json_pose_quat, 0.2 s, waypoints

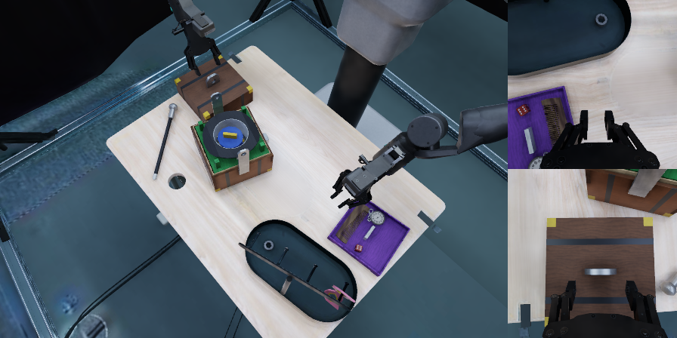R 352 -286 119, 4 50 -87, 100 -8 0, 61. L 376 247 106, 55 -16 -82, -12 -99 11, 21. Camera 731 332 879, -30 -33 -90, -74 67 0
{"right": {"position": [0.352, -0.286, 0.119], "rotation": [0.175, -0.711, -0.654, -0.192], "gripper": 0.061}, "left": {"position": [0.376, 0.247, 0.106], "rotation": [0.071, 0.953, -0.043, 0.290], "gripper": 0.021}}

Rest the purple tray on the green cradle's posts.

{"right": {"gripper": 0.062}, "left": {"position": [0.365, 0.270, 0.094], "rotation": [0.047, 0.955, -0.015, 0.291], "gripper": 0.022}}
